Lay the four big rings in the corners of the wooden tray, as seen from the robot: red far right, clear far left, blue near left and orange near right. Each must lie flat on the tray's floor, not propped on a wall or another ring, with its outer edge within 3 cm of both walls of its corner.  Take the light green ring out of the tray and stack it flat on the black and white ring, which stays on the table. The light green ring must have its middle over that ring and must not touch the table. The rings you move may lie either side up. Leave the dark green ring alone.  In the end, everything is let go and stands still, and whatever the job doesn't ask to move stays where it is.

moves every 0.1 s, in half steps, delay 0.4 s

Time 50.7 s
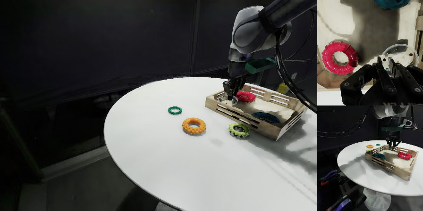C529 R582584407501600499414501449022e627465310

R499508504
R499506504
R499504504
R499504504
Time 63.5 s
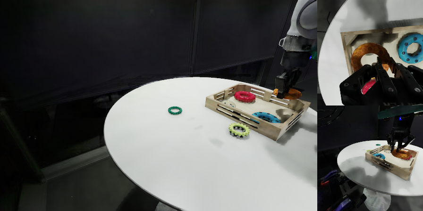C529 R622571386503600498413501451025e645445287

R493510505505496505490
R493510503503496506490
R494510503
R496508503
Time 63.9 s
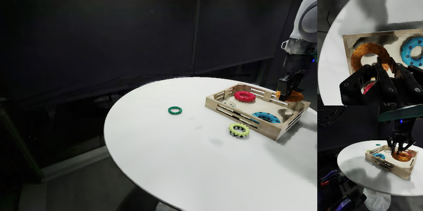C529 R623573386502600498413501450025e646446288

R500504502
hold
hold
hold
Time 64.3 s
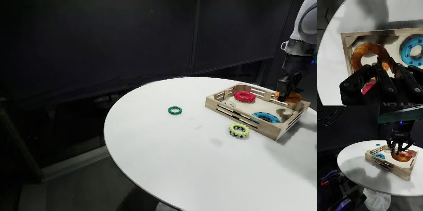C529 R622574386500600499414500449025e646446288

hold
hold
R498514500
R498532502
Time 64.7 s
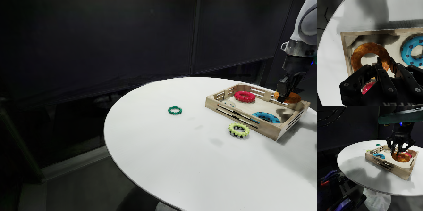C529 R622574386500600499414500448025e646446289

R498552502
R500566502
R500566502
R500558502
R500544502
R500532502
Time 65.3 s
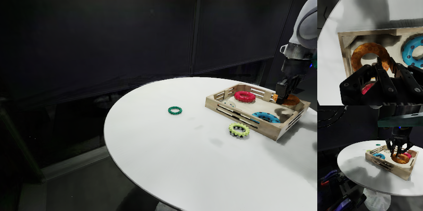C529 R622579386499600500414499448025e645447291

R500520502
R500514502
R500508502
R500506502
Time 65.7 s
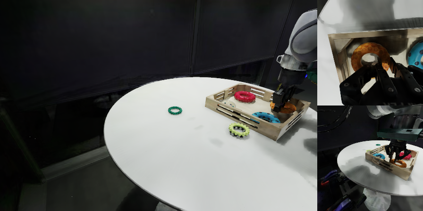C529 R622586386500600499414499448025e643449295

R498504502
hold
hold
R500502502502500500521
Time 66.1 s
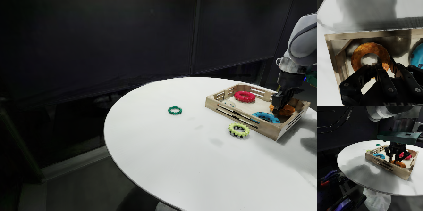C529 R622588386500600499414499448025e642450296

R500502502502500500521
R500502500500500500521
R500502498500500500513
R500486498
R500470498
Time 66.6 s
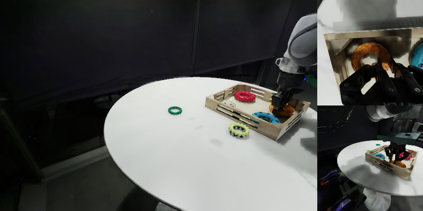C529 R622589387500600500414500448029e642450296

R500430498
R500392498
R496358499
R492338500
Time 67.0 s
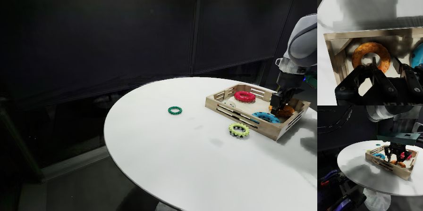C529 R622589387500600500414500448046e642450295

R483354505
R471378509499502494500
R473424507499504492500
R477462508497504493500
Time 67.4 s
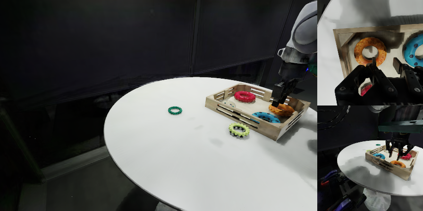C529 R620574388497600500415498448046e645447290

R489486504496504491500
R498494502496504491500
R505496503496504491500
R505496503496504491500
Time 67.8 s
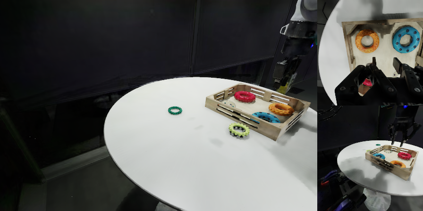C529 R615560390496600501415497447046e647444284

R505494505499504492500
R505492505499504492500
R503494504499504494500
R503496504
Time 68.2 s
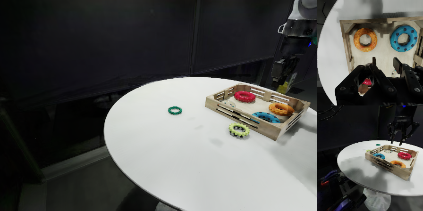C529 R615560389496600501415497447046e647444284

hold
R504500501
hold
hold
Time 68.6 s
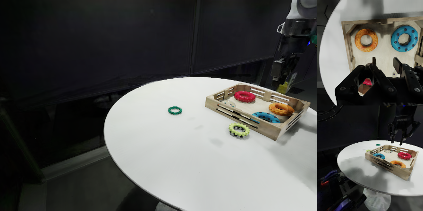C529 R615559390499600500414499448046e646444285

hold
hold
hold
hold
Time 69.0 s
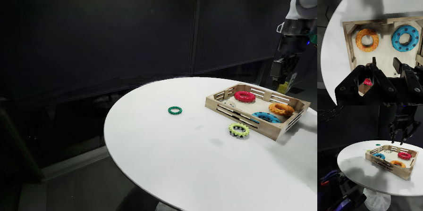C529 R615559390500600500414500449046e646445285

hold
hold
hold
hold
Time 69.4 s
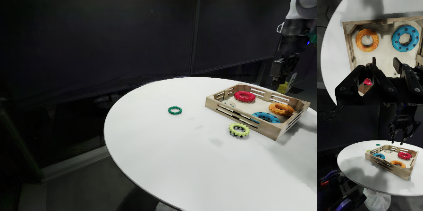C529 R615559390500600500414500449046e646445285

hold
hold
hold
hold
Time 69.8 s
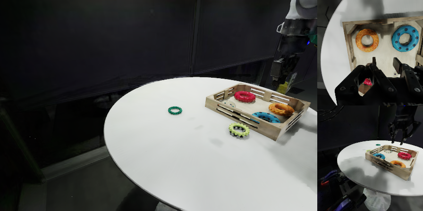C529 R615559390500600500414500449046e646445285

hold
hold
hold
hold
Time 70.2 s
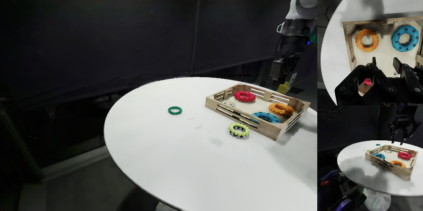C529 R615559390500600500414500449046e646445285

done
